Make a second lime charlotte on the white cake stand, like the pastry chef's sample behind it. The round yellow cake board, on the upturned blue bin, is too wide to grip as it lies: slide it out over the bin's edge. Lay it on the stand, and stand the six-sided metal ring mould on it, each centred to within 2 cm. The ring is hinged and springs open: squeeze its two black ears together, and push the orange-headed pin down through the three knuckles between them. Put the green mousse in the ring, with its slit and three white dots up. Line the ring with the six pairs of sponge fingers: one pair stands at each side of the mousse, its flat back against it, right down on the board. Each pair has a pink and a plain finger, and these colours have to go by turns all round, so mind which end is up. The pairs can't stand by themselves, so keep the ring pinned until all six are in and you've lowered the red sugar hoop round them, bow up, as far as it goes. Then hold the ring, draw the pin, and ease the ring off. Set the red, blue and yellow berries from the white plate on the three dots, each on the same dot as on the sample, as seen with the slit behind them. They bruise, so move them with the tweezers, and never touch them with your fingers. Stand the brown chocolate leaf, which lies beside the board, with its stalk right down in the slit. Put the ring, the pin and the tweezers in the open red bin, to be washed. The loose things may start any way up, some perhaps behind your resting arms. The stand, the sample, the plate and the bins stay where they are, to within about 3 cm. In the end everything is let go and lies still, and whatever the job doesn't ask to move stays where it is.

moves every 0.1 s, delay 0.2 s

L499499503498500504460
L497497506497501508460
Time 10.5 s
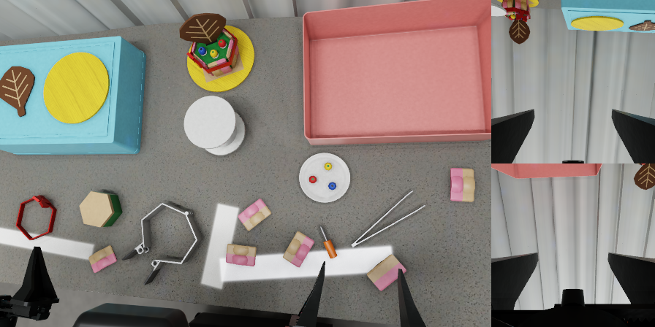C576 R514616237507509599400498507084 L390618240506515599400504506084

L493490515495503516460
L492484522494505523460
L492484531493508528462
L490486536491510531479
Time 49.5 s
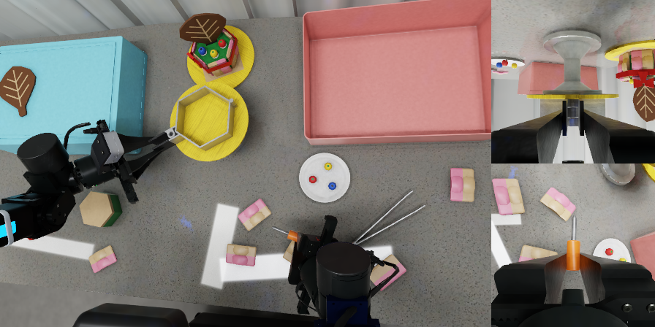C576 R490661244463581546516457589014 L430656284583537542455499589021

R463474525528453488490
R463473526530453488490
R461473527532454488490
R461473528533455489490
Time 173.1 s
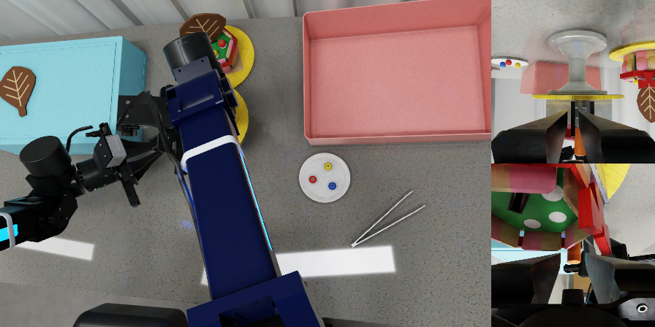C576 R435646288429571501499500400022 L431656283583537542455500590008

R500500500500500500486
R500500500500500500486
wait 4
R501496500
R501492500
R500489500
R500486500
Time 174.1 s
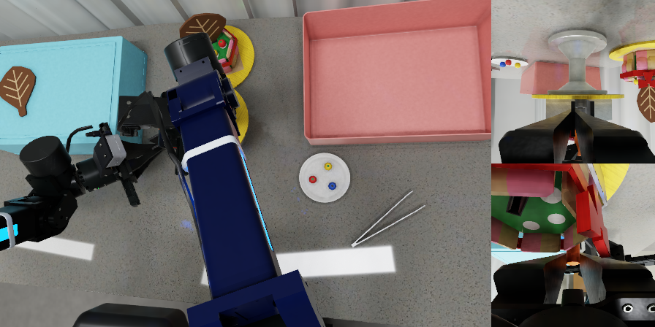C576 R435645288429571500499500400015 L431656283583537541456500590004

R500485500
R500484500
R500484500
R500484500
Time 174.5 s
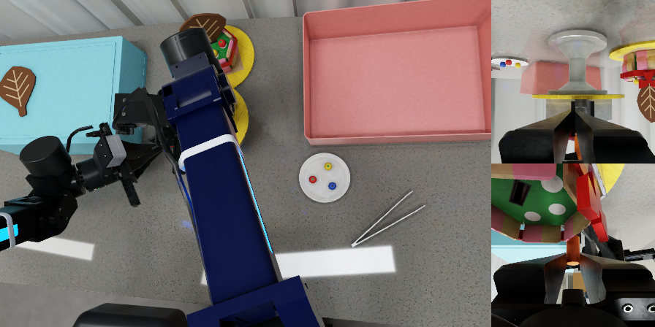C576 R435642288430571500499499400015 L431656283583537541456499590004

R501485499
R501487496 L499500502
R501493495 L498500503
R500496499 L499500502
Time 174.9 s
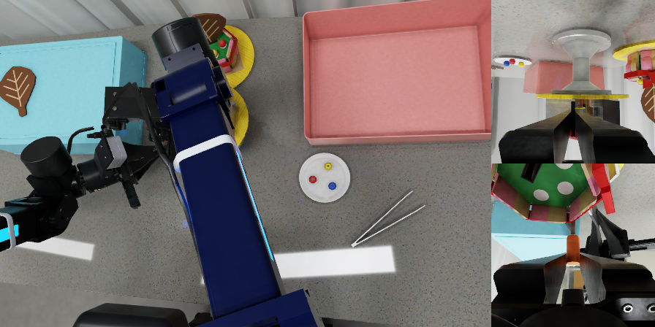C576 R435637289429571501500501400015 L431656282584537541456500590003

R500497500
R500496500
R499496500
R499497500
R500497500
R500498501
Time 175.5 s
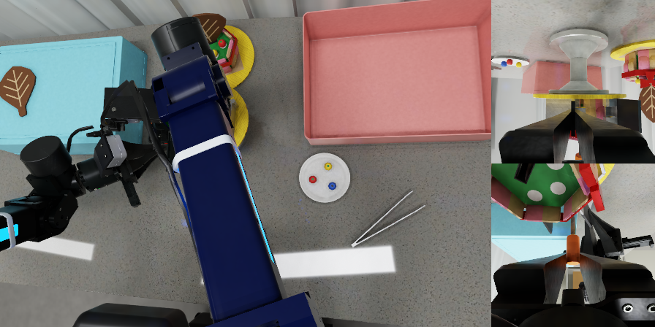C576 R435637288429571500499500400015 L431656283583537541456500590004

hold
hold
hold
hold
